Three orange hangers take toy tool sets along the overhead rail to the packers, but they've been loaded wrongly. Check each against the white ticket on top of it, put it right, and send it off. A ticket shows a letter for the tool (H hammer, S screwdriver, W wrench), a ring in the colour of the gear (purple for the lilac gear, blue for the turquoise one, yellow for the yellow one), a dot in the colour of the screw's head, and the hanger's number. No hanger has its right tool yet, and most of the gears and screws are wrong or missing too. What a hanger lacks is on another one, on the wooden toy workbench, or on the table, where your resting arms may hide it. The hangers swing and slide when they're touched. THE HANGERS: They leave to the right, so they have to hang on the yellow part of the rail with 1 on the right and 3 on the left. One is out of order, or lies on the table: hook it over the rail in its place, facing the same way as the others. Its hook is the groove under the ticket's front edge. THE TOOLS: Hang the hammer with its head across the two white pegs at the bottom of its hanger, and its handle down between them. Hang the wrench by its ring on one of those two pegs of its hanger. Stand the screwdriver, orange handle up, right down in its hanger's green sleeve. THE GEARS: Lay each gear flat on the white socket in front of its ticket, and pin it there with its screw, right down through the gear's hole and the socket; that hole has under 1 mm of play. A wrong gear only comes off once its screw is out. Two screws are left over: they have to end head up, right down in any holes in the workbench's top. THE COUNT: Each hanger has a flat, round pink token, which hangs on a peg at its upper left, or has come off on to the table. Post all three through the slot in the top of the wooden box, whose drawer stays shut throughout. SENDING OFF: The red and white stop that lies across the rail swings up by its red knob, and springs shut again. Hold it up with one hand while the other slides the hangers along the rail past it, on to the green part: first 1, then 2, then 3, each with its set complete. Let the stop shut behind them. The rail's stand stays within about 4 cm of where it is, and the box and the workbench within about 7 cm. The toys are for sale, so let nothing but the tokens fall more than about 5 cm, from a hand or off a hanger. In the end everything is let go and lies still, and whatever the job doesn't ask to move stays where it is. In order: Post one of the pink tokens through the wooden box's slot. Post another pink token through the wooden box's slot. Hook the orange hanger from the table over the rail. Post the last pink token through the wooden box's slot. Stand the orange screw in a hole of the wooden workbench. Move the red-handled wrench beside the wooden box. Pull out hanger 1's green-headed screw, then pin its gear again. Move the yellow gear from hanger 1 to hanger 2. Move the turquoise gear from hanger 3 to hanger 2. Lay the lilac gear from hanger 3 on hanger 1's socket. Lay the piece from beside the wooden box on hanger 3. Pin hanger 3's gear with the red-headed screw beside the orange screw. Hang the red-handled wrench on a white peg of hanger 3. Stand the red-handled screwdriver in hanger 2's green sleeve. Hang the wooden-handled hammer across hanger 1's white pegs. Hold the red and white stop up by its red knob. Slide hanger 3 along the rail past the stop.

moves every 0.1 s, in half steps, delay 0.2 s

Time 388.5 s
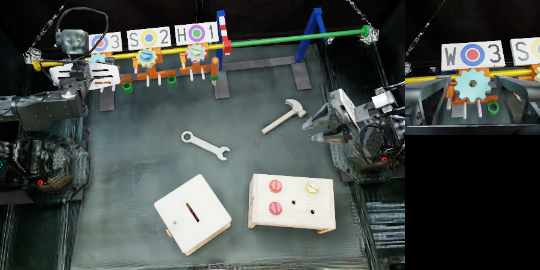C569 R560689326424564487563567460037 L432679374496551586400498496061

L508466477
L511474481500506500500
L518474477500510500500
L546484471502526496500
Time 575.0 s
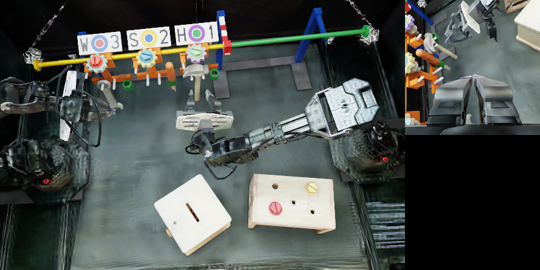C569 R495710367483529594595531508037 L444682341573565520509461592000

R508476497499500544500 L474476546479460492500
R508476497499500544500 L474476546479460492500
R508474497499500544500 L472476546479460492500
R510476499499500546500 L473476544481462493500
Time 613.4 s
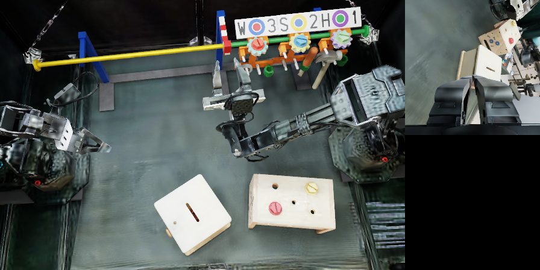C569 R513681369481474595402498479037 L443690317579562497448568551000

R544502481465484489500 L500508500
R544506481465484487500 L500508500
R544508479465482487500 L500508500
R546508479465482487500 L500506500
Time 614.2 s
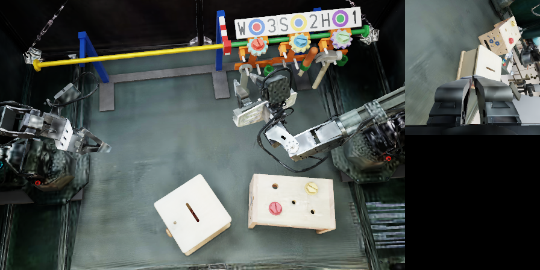C569 R524680357455522586411490456037 L443690317579562498448568551000

R548520480465480487500 L500506500
R548522478467478489500 L498508498
R548524476467478491500 L500508500
R548526474467478491500 L500506500
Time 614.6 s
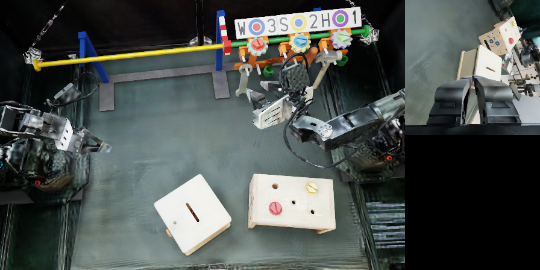C569 R531680351443542571418481446037 L443690317579562498448568551000

R548530474467478491500 L500508500
R548532472467478491500 L500508500
R548532472467478491500 L500508500
R550536472467478491500 L500506502
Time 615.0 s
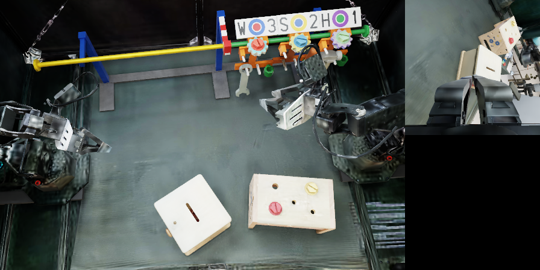C569 R538681343433556548429468438037 L443690317578562497448568551000

R550538470467478491500 L500508500
R551538464466480493500 L500508502
R551540462466480493500 L500508500
R549540460468480496500 L500508500
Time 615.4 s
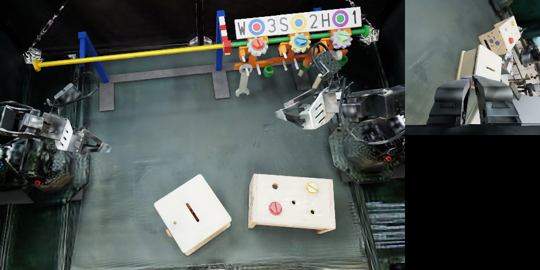C569 R546682336426563522440453435037 L443690317578562497448568551000

R545540467472484496500 L500506500
R538538471478488494500 L500506500
R530536478482490495500 L500506500
R525534484486492495500 L500506500
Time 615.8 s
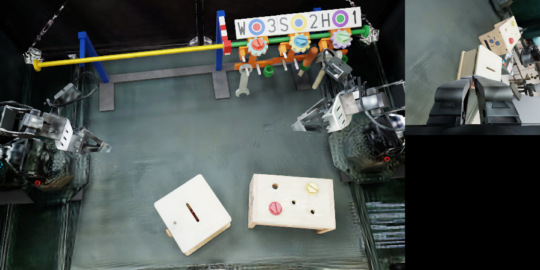C569 R554683328423563500450439438037 L443690317578562498448568551000

R521534492490496493500 L500508500
R517534493492498493500 L500506500
R515534493495496492500 L500508500
R514532495496496494500 L500508500
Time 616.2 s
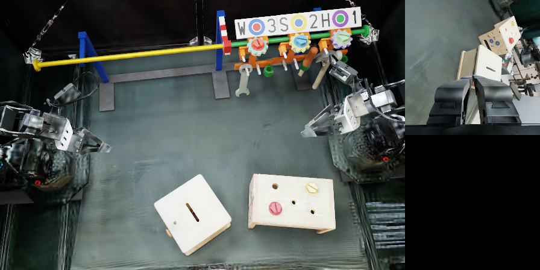C569 R558684324421561491455433441037 L443690317578562497448568551000

R512532497496498494500 L500508500
R512534497497498492500 L500508500
R508532501499500492500 L500506500
R504532504501502490500 L500506500
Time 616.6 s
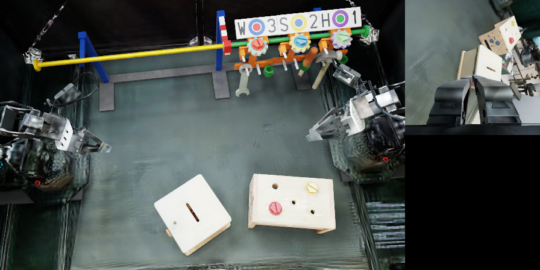C569 R560685322421559485459430442037 L443690317578562498448568551000

R502532506503502490500 L500506500
R500530506503502490500 L500506500
R502532506503502490500 L500506500
R500530506503502490500 L500506500
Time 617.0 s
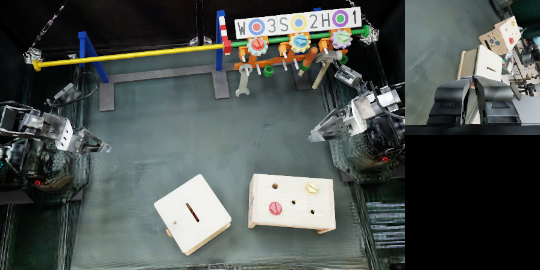C569 R561685322420559485459429443037 L443690317578562498448568552000

R500530506503502490500 L500506500
R499532508503502488500 L500506498
R500530506503502488500 L500506500
R499530508503502490500 L500506500
R499532508503502490500 L500506500
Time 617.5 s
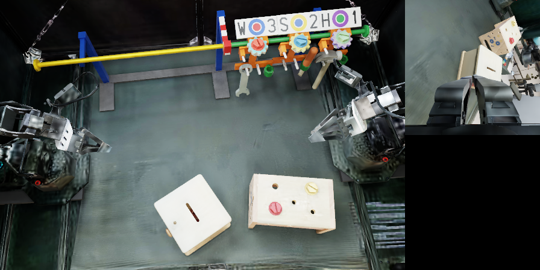C569 R561685322420559485459429443037 L443690317578562498448568552000

R499530508503502490500 L500504498
R499530508503502490500 L500506500
R500530506503502490500 L500506500
R499530508503502488500 L500506500
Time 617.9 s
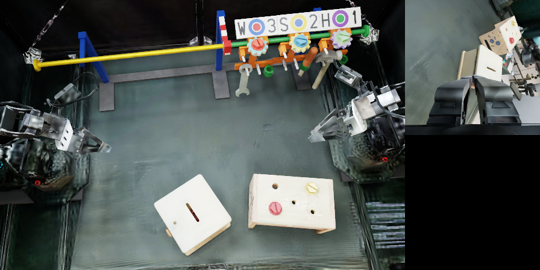C569 R561685322420558484459429443037 L443690317578562498448568552000

R500530506503502488500
R500530506503502490500 L500506500
R499530508503502490500 L500506500
R500530506503502490500
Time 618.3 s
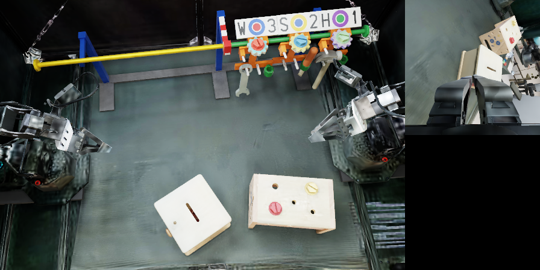C569 R561685322420558485459429443037 L443690317578562498448568552000

R499530508503502490500
R499530508503502488500
R500530506503502488500
R499530508503504488500
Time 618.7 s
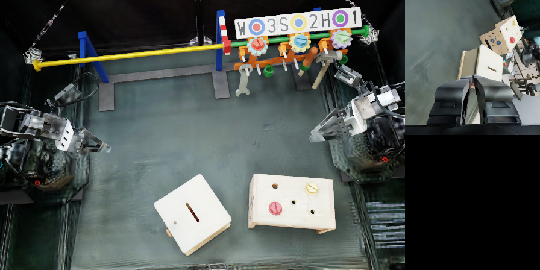C569 R561685322420558484459429443037 L443690317578562498448568552000

R500530506503502490500
R500528504503502490500
R500530504503502488500
R500530504505500490500
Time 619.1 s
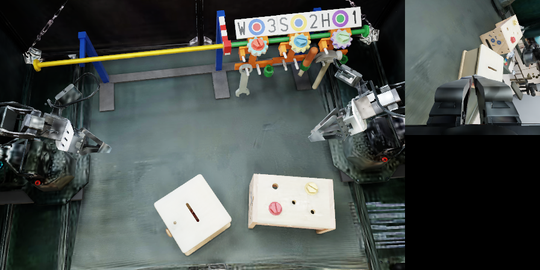C569 R561685322420559485458429443037 L443691317578563498447567552000

R500530506505500490500
R498530504503500490500
R500530506503502490500
R500532506503502488500
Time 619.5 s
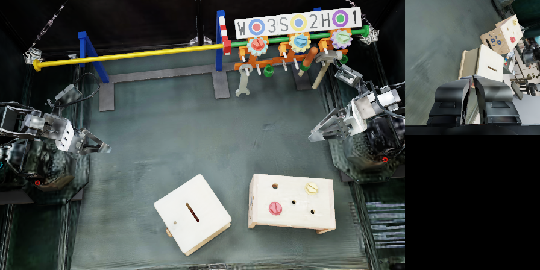C569 R561685322420558485459429443037 L443691317578563498447567552000

R500530506503502490500
R500530506503502490500
R500530506503502490500
R500530506503502488500 L500500500500500500540
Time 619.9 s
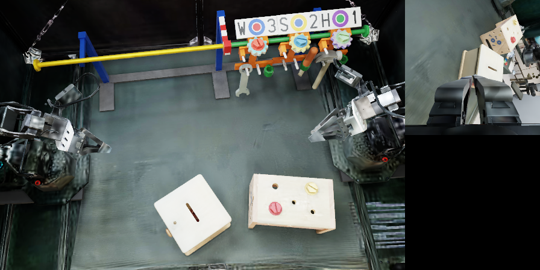C569 R561685322420558485459429443037 L443691317578563498447567552000

R500530506503502488500 L500500500500500500540
R500530506503502490500 L500500500500500500540
R500530506503502490500 L500500500500500500532
R500528506503502490500 L500500500500500500519
R500530506505502490500 L500498498500500500508
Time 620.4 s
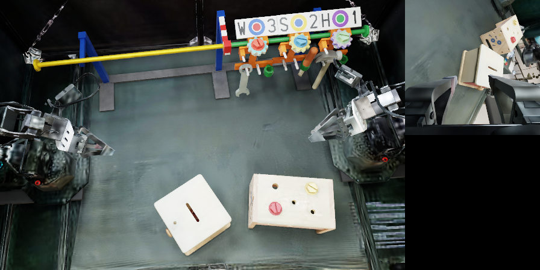C569 R561685322420558485459429443037 L443691317578563498447567552055

R500532506503502488500
R500530504503500490500
R500532506503502488500
R499528508503502490500
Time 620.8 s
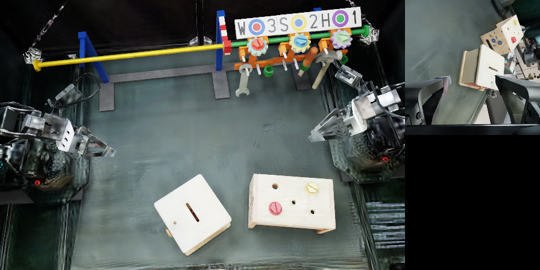C569 R561685322420558484459429443037 L443691317578563498447566553062

R499530508505502490500
R499530508503502490500
R499530508503502488500
R500530506503502488500
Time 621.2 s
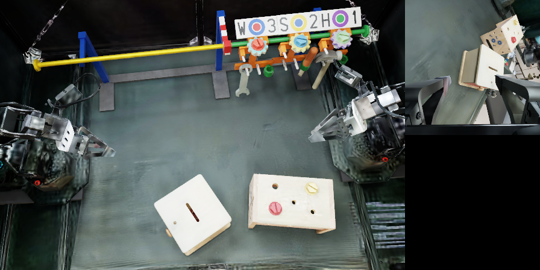C569 R561685322420558485459429443037 L443691317578563498447567552062

R499530508505502490500
R499530508503502490500
R500530504503502490500
R500530506503502490500
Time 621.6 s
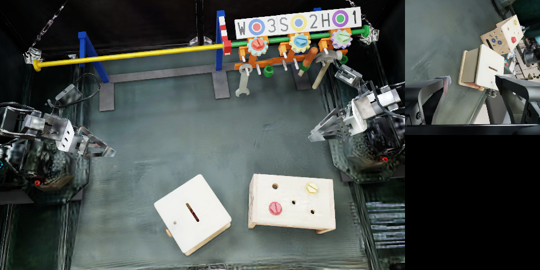C569 R561685322420558485459429443037 L443691317578563498447567552062

R500530504503502490500
R500530506503500490500
R500530506503500488500
R500530506503502490500
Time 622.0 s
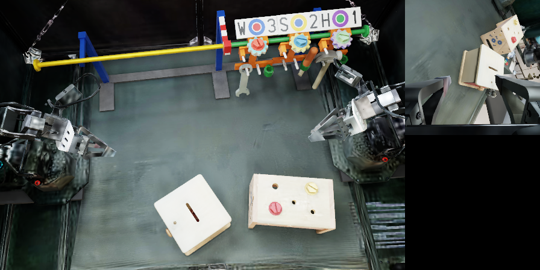C569 R561685322420558484459429443037 L443691317578563498447567552062

R499530508503504488500
R500530506503502490500
R500530504503500490500
R500530504503500488500
